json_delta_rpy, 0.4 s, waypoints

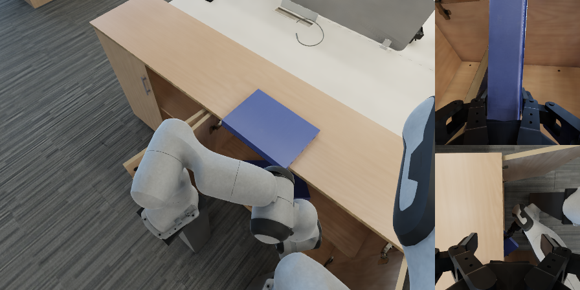R 329 -254 720, 0 -2 -100, -100 2 0, 85. L 351 11 59, 64 73 -23, 15 17 97, 36. Camera -128 -54 1278, 37 33 -87, 67 -75 0

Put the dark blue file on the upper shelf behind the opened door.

{"left": {"position": {"x": 0.3, "y": 0.1, "z": 3.4}, "rotation": {"roll": 0.6, "pitch": -0.4, "yaw": 0.0}, "grip": 0.00}}
